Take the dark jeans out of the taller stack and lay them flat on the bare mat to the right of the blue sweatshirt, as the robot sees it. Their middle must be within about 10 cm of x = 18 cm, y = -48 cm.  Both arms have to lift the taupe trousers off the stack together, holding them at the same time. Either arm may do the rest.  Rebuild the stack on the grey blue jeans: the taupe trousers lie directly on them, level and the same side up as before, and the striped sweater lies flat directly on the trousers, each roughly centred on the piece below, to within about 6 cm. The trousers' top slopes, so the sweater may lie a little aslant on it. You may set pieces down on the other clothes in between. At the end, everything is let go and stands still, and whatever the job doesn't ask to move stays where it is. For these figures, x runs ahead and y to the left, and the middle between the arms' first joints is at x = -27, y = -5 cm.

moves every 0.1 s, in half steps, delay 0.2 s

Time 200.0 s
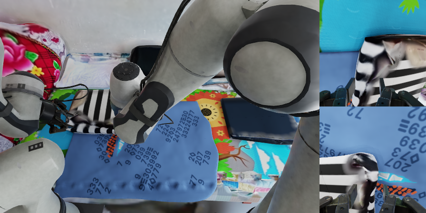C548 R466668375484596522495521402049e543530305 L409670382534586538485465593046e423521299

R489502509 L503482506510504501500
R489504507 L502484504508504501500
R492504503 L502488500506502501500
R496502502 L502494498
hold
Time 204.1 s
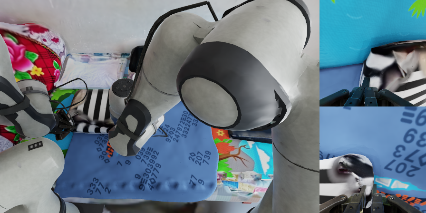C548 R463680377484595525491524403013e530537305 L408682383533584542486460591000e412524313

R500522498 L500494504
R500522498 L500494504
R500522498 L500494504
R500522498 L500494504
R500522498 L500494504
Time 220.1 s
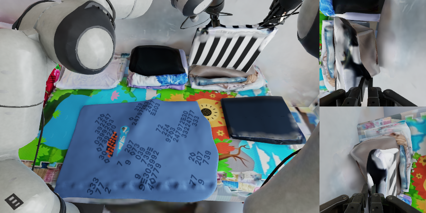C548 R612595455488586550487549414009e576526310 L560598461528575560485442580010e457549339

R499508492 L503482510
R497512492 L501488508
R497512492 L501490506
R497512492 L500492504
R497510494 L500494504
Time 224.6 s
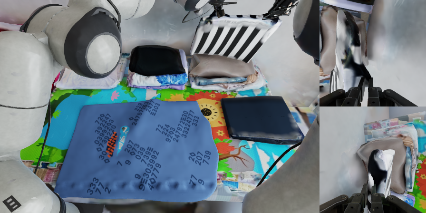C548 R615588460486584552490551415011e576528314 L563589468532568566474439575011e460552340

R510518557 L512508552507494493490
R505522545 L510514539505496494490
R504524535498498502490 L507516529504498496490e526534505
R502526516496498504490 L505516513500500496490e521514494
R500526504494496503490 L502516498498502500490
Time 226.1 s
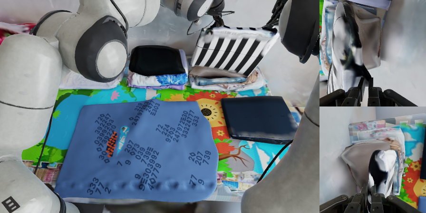C548 R618601457484591538493538408011e577532322 L566602465539574555474451583011e461555342

R489526475486500500490 L492522461485510504490
R490524477488502501490 L492520465487508505490
R492522481488502501490 L494518467488508503490
R492524481488502501490 L494518467488508503490
R492522483490502501490 L491516469488506503490
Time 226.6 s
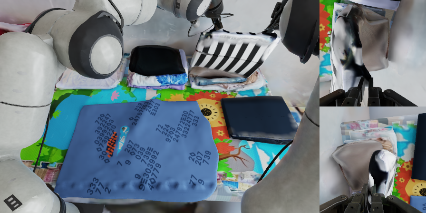C548 R617605453483593532496532405011e577532321 L565605462541577549478457587011e459554342

R491520487490504501490 L491514471488506503490
R493520489492504501490 L493512471490506503490
R495514493494504499490 L493508475492506503490
R496508498494504499490 L492504479494506503490
R496504500496504500490 L494500481494506503490
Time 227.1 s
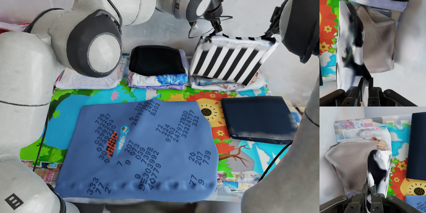C548 R617608450482594528496528404011e577532321 L565608459541580544479461590011e459554342

R496502502 L494500481496504502490
L494500481496504502490
L494500481496504502490
L494498483496504504490
R498500504 L496498485
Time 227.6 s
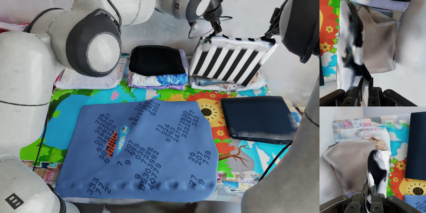C548 R616608450482594528496527404011e577532321 L565608459542580543480462590011e458554342

R501498506 L497500490
R503498508 L499504492
R503498506 L501508494
R503498508 L502510496
R503498508 L502508498
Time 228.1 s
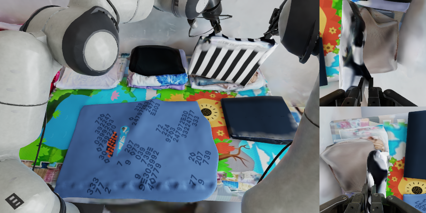C548 R616609449483595526495526404010e576532321 L564607457541581541481463591011e458552342

R505496507 L502506498
R505494507 L502504500
R505494507 L502504500
R503494508 L502504502
R503494508 L500504502
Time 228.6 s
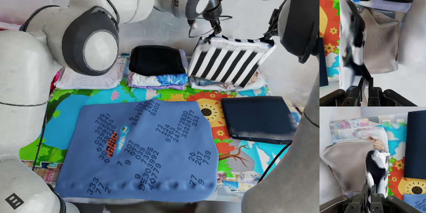C548 R616609449483595526495525403010e576532322 L564607457541581541481463591011e458552341

R503494508 L500504502
R503494508 L500504502
R503494506 L500504502
R503496506 L500504502
R504496504 L500504502
R502498502 L500504502
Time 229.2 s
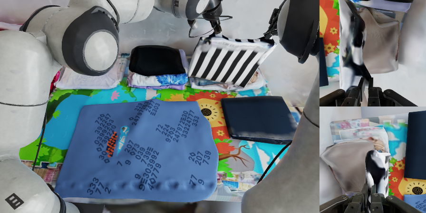C548 R616609449483595526495526403010e576532322 L564607457541581541481463591011e458552341

L500504502
L500504502
L500504502
R500494502 L498500504
R500490504 L498496504502500500490
R499482506502498498491 L498488504504498500490
R499474508504498498491 L497478506506496501490
R497464510506496499491 L495466508508494499490
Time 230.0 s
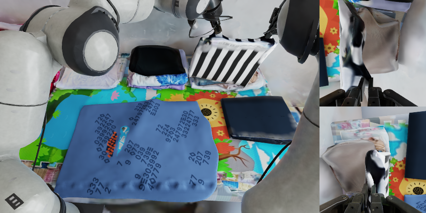C548 R616608450483595527495526404010e576532322 L564608456541581541482463591011e458552341

R495456513506496499491 L493456507508492499490
R492446517508494499491 L489444509510490499490
R490438521510492497491 L487438513512486501490
R485432527512490497491 L484432516514484502490
R483430530512488497491 L484432520516484502490
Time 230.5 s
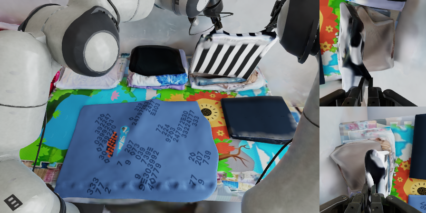C548 R616602454485594531496531405010e576532322 L564603458541579545480460589010e458551340

R480436538514486500491 L481438526518482502490
R479442544514484500491 L481444530518482502490
R478454552516480500491 L480456534516482502490
R480462558516478500491 L482464538516482502490
R479472562516478500491 L484474540514484502490
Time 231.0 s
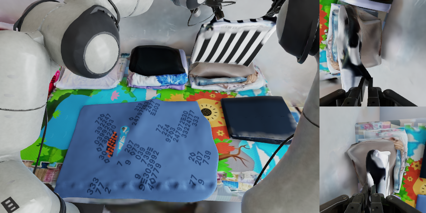C548 R615589461487591539500539408009e576533323 L562592462538575554473453584010e459549338

R481476566516478500491 L487482543514484502490
R484482571516480498491 L491490547514484502490e525526507
R488486573516480498491 L495498550512484499490e531534509
R492490576516480498491 L501504550512484499490
R494492578516478498491 L503508551510486497490
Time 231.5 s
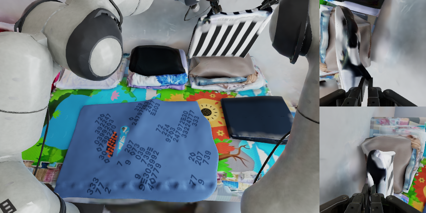C548 R610584471483588545510547412009e577537328 L558587467532572562468447579010e460550337

R498494558512484499491 L506508539509490495491
R496492556512484499491 L506508539509490495491
R495488550512484499491 L502506536506490497491
R493486542512486499491 L501504532506490497491
R494486538510486501491 L501502530506490499491e523532507
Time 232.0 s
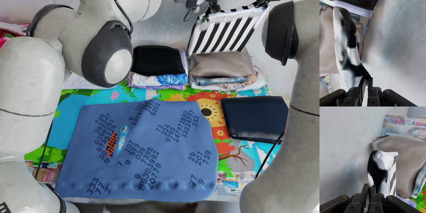C548 R609585482481585549518552417009e578543336 L557588473529569567463444574010e464554338

R496486534510488501491 L501504526506492499491e526530505
R497488530510488501491 L503504525506492499491
R499490524508488501491 L506504521504496498491
R500490522508490503491 L504506521504496498491
R497488524508490503491 L502506522504496498491
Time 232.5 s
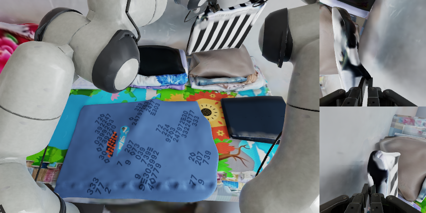C548 R608584487480583552522556420009e580548340 L557588476526567569460442571010e466557339

R496488522508490503491 L500506522504494498491
R498488520508490503491 L500506520504494498491
R498488518506490503491 L500506520502494498491
R498490514506492503491 L502506516e518522504
R499490510506492503491 L500506514e516520502
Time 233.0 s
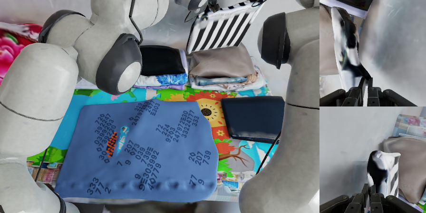C548 R607584490479582553524557422009e581550342 L557588478525566570459441570009e467558339

R499490506504492502491 L501506512
R500492504504492502491 L501506510
R500490504504492502491 L501504512
R498492504504492502491 L499506512
R498492502504494504491 L497504510
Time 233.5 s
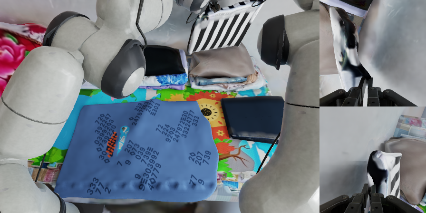C548 R607584492479582554525558422009e582552343 L557589479525566571458441569009e469560339

R498494502 L497504506
R496496500 L496504504
R494496497 L496504502
R494498497 L494502501
R496498498 L496502502
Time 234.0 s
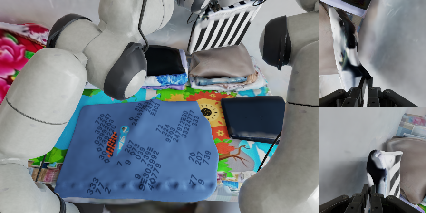C548 R608583492476580555526559424009e583553343 L558589480525565572458441569009e469561340

hold
hold
hold
hold
hold
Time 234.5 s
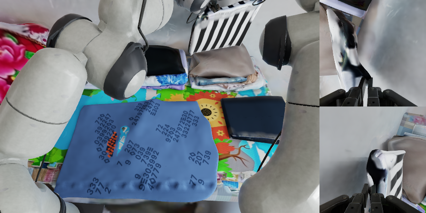C548 R607583492476580555526560424009e583553343 L557589480524566571457441569009e469562340

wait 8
R502504496 L502500500
R502506498 L502502500
R504510498 L504508500
R506516499498502498491 L506512501
R510524499 L510520503
R514530500 L513526505500502498491
R516536498496504498491 L515532506
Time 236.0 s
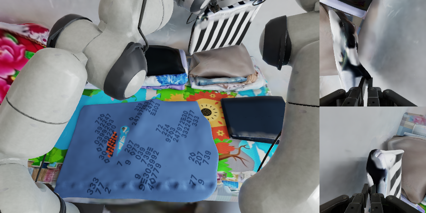C548 R607583492476580555526560424009e583553343 L557590480524566571457441569009e469562340

R518538498496506498491 L517534510500502498491e517532508
R519538494496508496491 L517534510500504498491e517532508
R519538490494512495491 L515530512502506500491
R518538482493516493491 L513526509504508502491
R515536473491520493491 L511524509504510502491
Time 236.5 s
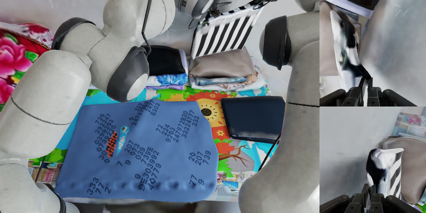C548 R609588491477582553525557422009e583552343 L559596480526568568457445571009e470564341

R512536461489524493491 L507522507504512502491
R511536453487526493491 L506524505502514502491
R508540445485526494491 L504528500500514500491
R504544440483526494491 L502532498498514500491
R503550438483524494491 L500536496498514500491
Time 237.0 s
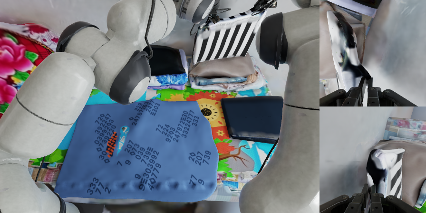C548 R612594487483585550518553417009e579549341 L561602480529569566461446574009e471567342

R499556437481522494491 L499540494496514500491
R499566437480518496491 L501546490496514500491
R501572438480518496491 L502548486494514499491
R503578440480516496491 L504550482492512497491
R504578442482516496491 L506550481492512497491
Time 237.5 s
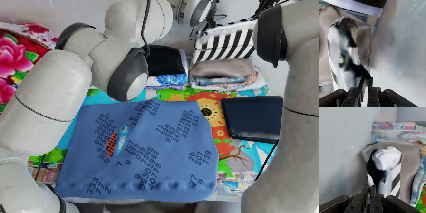C548 R612600480490589545508546411009e575544337 L561610479534572561468448579009e470567344

R506574448485516494491 L506548481492510497491
R505570450485514494491 L506544483494508497491
R507570454487512495491 L506544483494506497491
R507568458487510495491 L506542483494506497490
R506554466490508495491 L505528489496504496490
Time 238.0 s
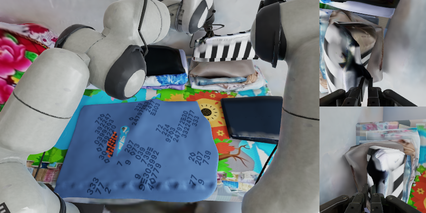C548 R612611473493593537503537407009e572543335 L561620475537577553475454585010e468568345

R505546470490506495491 L505522490498502496490
R505540472492506495491 L505516492498502496490
R507538475492506495491 L505514492
R507534477493504493491 L504510496
R504532478495504493491 L502510496500502496490
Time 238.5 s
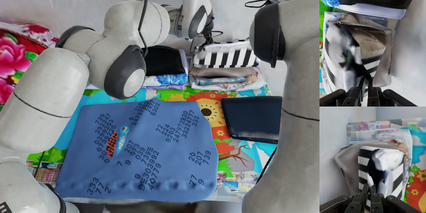C548 R613618469493594533501534406009e572542335 L562628473538579548477458588010e468568346

R504532480495504493491 L502508498
R504532480495504493491 L502510498
R506528483495502493491 L502504498
R506526483495502493491 L504502498502500496490
R506526485495502493491 L502502500
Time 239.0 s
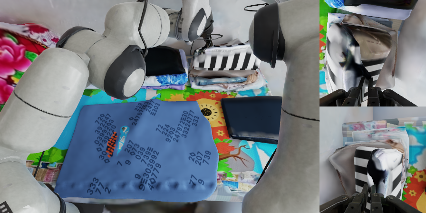C548 R613622467493594532500532405009e572542335 L562631471538580546478459589010e468569346

R505522487495502493491 L502498500
R505520487495502493491 L502496502
R505518489497502494491 L502496502
R505518489497502494491 L502494502
R505518489497502494491 L502494502
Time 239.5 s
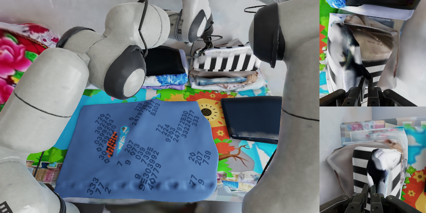C548 R613623467492595531499531405009e571542335 L562632471538580546478460589010e468569346

R503518488497502494491 L502494502
R503516488495502493491 L500492502
R501514490 L500490502
R501508492 L498490502
R501504494 L498490502
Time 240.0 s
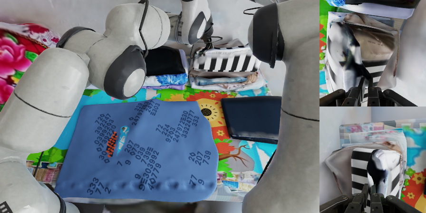C548 R614624466495595530500530405009e571542335 L563633471540579547478459589010e468569346

R498502496 L498492500
L498492500
L496494500
L496494500
L496496500
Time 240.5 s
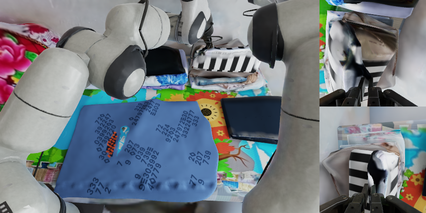C548 R614625465496595529499529404009e571542335 L563632471540579547478459588010e468569346

hold
hold
hold
hold
hold
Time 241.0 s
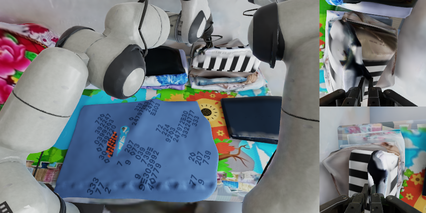C548 R614625465496595530499530404009e571542335 L563631471540578547477458588010e468568346

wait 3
R500502496 L500504496
R501504494 L501506492
R502508486 L500512484498502502490
R502512480 L500516478
R501518470 L501522468
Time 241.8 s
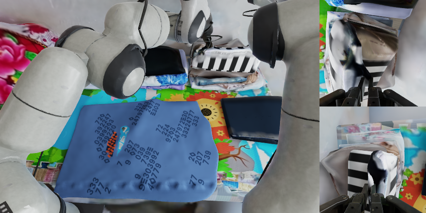C548 R613626465496596529499529404009e571542334 L562632471540579547478459588011e468568345

R502522464504498500491 L500528460
R501526456 L501532452498502500490
R501528450 L500534446
R500528444504498500491 L501534440498504502490
R501530438 L499536436
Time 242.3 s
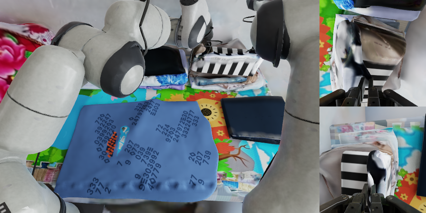C548 R613631459495596528498528404009e571540332 L562636466539580545478460589011e468564343

R501534434 L499540432
R501536434502500500491 L501542432498504502490
R503540436 L501546434
R504540440 L503546438498506502490
R508540449506498501491 L504548444
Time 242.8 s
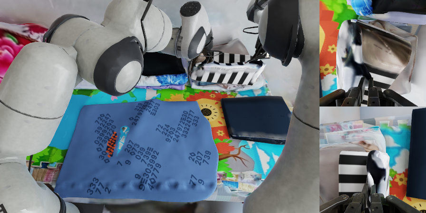C548 R613638448494596528497528404009e571535326 L561642456538581544480461590011e468559339

R509542455506500501491 L505548450
R508542465506500503491 L506548460500506500490
R509542473508500505491 L506550466
R509526487508500503491 L506534481
R513528493508500503491 L511534487
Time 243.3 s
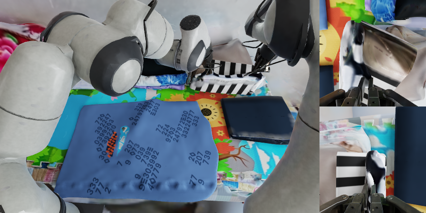C548 R612648439494596527497527404009e571533323 L561652447538583541482463591011e468556336

R519532494506502503491 L515538490502506500490
R521532496 L517536492
R522538500 L519540496502506502490
R524544505 L520544500502506502490
R525548509 L522546504502506502490
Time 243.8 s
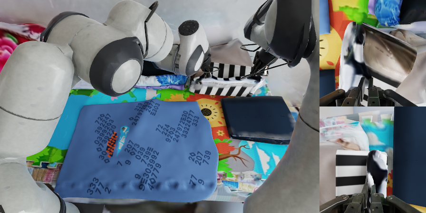C548 R611650438493595529497529404009e571533322 L560654446538583542481463591010e469556336

R527548509 L524542505502506502490
R531548513 L527540509502506500490
R532546522 L529536515502506500490
R533542526502502498491 L530530519504506500490
R535542528 L532528520504506500490
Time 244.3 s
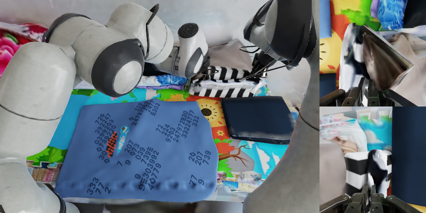C548 R610652437491595529497529404009e571533323 L559658445537583541481463591010e469557337

R537542528 L534528520504506500490
R537542528 L534526518502506500490
R537544526 L533526514502508500490
R538544522 L533526512502508500490
R538544520 L533524508502508500490
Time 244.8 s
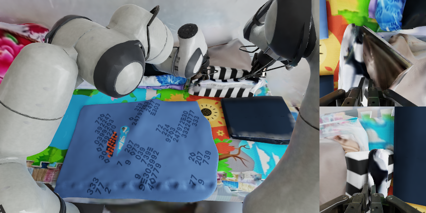C548 R609652438490595530497530405009e572533323 L559659447537583541481463591010e469559338

R538544520 L533524508502506500490
R540542520 L534522506
R542542519 L534516504
R542542519 L532508501
R540540520 L530502499
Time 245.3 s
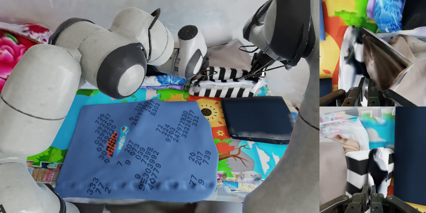C548 R609653438490595530497530405009e571533324 L559661448536584541483463591010e470561339

R540540520 L530498499
R540540520 L528496499
R538540522 L526496499
R536538522 L525496497
R534538522 L523496496
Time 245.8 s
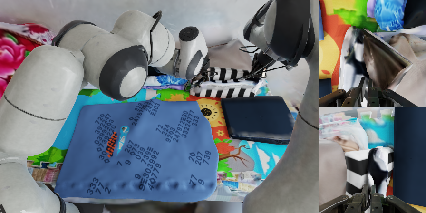C548 R610653438490595529497529404009e572534324 L560662449536584541483462591009e471562339

R534538522 L523496496
R534538522 L523496496
R534538522 L523496496
R532538522 L521496496
R532538524 L519496496
R532538524 L519496496
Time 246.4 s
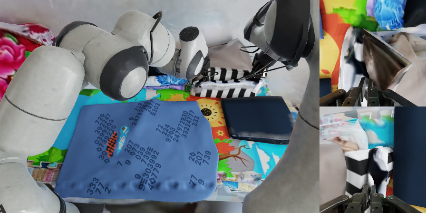C548 R610653438491595529497529404009e572534324 L560662449537583541483462591009e471563340

R532538524 L519496496
R532538524 L519496496
R532538524 L519496496
R532538524 L519496496
R532538524 L519496496
R532538524 L519496496
R532538524 L519496496
R500500500500500500491 L500500500500500500491
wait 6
R506500505 L494504501
R506500505 L490506503
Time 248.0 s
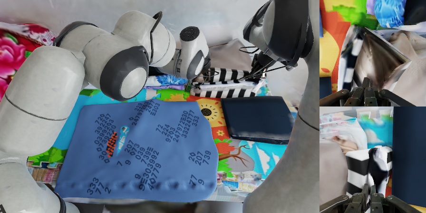C548 R610653437491595529497529404009e571533324 L561662448537583541483462591000e471563340

R505500507 L488508503
R505498507 L488508503
R505498507 L490506501
R505500507 L492504499
R505498507 L496502498
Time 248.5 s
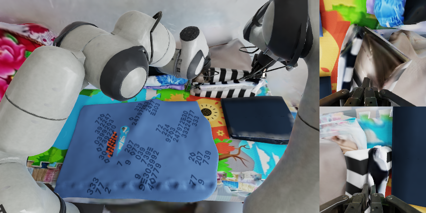C548 R610653437491595529497528404009e571533324 L561662449537583541483462591000e471563340

R505498507 L498502496
R505498507 L498502496
R505498507 L498500496
R505498507 L498500496
R505500507 L498500496
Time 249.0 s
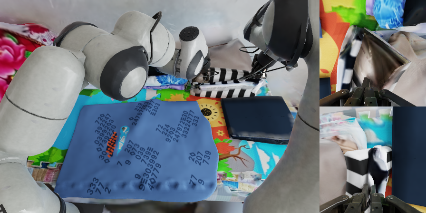C548 R610653437490595529497529404009e571533324 L561662449537583541483462591000e471563340

R505500507 L498500496
R505500507 L498500496
R505500507 L498500496
R505500507
R505500507
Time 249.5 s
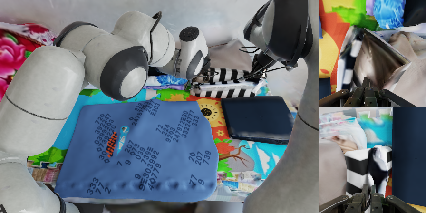C548 R610653437490595529497529404009e571533324 L561663449537583541483462591000e471563340

R505500507
R506500505
R506500505
R504500502
R504500500
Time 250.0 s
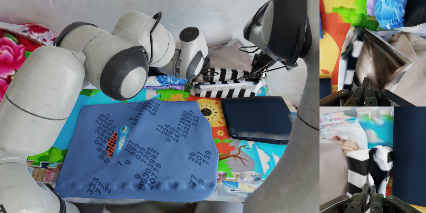C548 R610653438490595529497529404009e571534324 L561663449537583541483462591000e471563340

R504500498 L498498500
R504500498 L496498500
R504500498 L496498500
R504496500 L496494502
R504492502 L496490502
R503484506 L495480506
R503476510 L495472508502500500500
R502462514500502498491 L495462510
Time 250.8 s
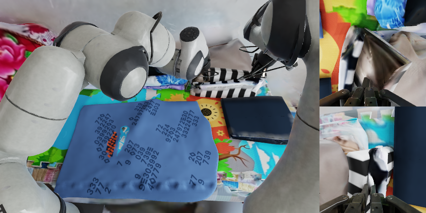C548 R610653438490595529497529404009e571534324 L561662449537583541483462591000e471563340

R502454516 L493456509504500502500
R500446516496504500492 L493450511
R496440518496506500492 L491448509501500506500
R492436519496506502492 L493448509501500506500
R488434519496504502492 L495448510501500506500
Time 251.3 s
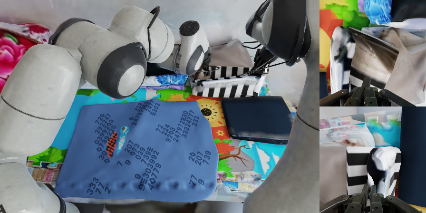C548 R612648442492595531497531405008e571534324 L561655451537582544483460590000e470560339

R488434517 L499450512503500508500
R490432517498504504492 L502450514503500508500
R492432519502502504492 L506452519503498508500
R494434519 L510454521505498509500
R494436521504500504493 L511458527507496509500
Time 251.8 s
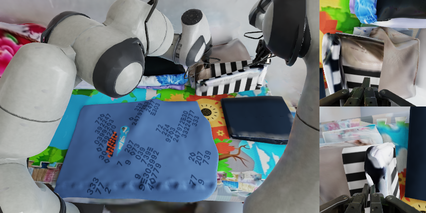C548 R613640447491594532496532405008e571534324 L559645453535582546484457589000e469557336

R495438524505500507493 L513460530509496509500
R495444526507498507493 L514466534511496507500
R493452527509498507500 L516470538511496505500
R500500500500500500500 L500500500500500500500
R500500500500500500500 L500500500500500500500
